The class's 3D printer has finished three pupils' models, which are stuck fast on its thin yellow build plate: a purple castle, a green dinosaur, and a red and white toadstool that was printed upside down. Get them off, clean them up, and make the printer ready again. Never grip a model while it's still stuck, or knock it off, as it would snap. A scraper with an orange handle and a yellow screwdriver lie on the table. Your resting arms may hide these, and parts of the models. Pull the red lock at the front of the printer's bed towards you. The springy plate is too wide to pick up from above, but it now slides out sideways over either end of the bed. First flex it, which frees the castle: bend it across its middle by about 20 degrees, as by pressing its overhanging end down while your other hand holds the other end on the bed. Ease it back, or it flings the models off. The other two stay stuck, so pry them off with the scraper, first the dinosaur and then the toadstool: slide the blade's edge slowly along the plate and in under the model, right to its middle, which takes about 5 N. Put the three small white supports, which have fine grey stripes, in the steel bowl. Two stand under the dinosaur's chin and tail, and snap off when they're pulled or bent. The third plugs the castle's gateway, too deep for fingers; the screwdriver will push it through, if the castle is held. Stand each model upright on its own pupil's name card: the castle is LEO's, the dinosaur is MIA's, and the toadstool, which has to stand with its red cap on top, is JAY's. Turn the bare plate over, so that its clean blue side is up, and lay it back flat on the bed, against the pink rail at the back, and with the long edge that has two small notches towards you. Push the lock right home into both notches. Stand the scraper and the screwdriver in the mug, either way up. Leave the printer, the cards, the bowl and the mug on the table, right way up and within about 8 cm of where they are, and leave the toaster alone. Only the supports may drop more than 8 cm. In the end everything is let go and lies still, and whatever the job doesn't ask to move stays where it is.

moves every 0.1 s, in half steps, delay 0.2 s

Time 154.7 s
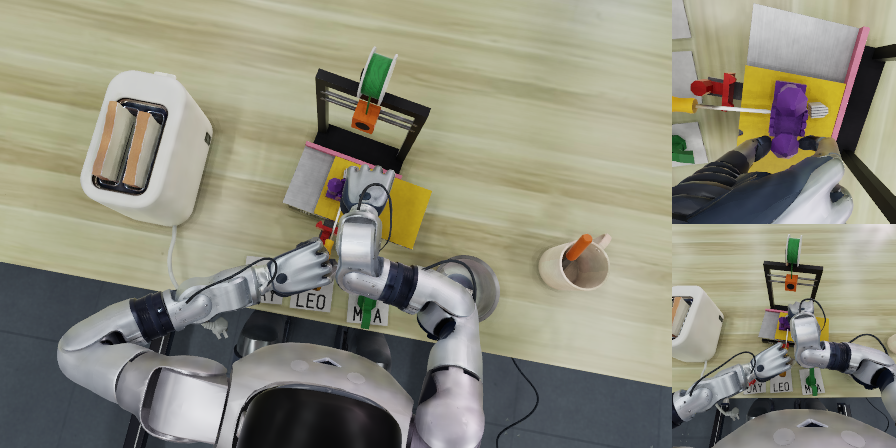C580 R513675293490599508518494598023e543654247 L497679264534589530593463506018e424647234

L496492489
L496494487
L496494489
L497496494
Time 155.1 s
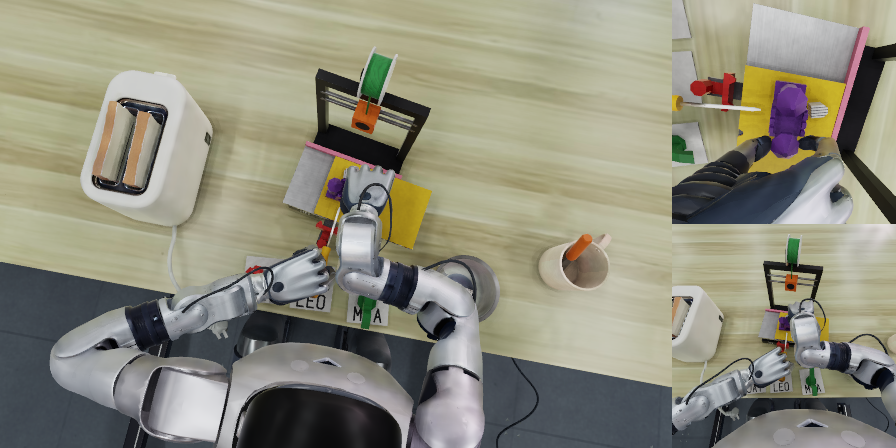C580 R513675293490599508518494598023e543654247 L497679261534589530592462506018e423646232

L498496498
hold
hold
hold
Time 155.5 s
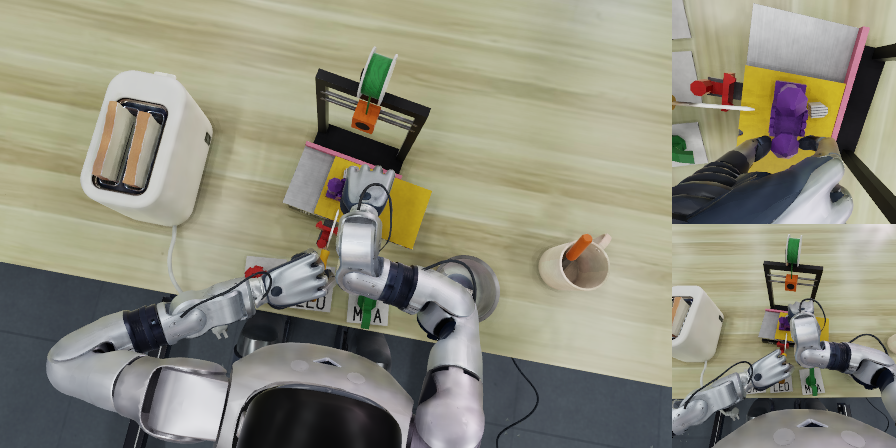C580 R513675293490599508518494598023e543654247 L496679260535589531592462505018e422645231

hold
hold
hold
R503472491502486500490 L477474508487494496490
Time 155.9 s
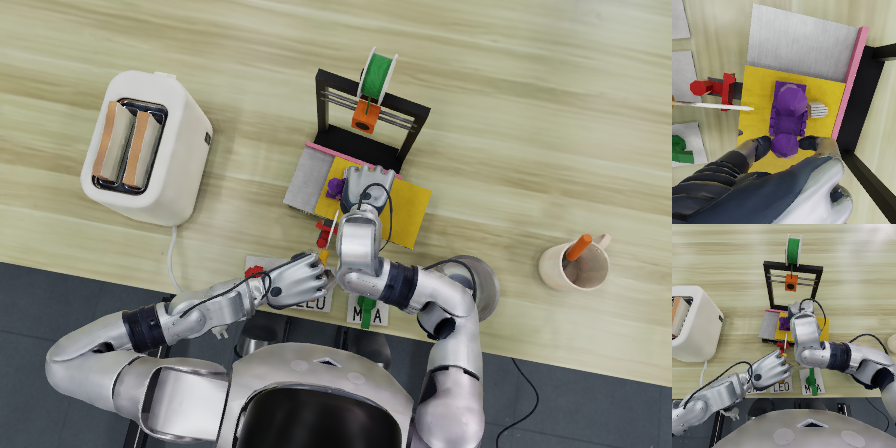C580 R513675293490599508518494598023e545653247 L496678260535589531592462505018e421642231

R505444483502474500490 L454448516474486490490
R495440474500460500490 L454440525463480484490
R484452468498456502490 L467442532462478480490
R483474462498454500490 L475450541462476480490
R483482460500452502490 L473458543460478483490
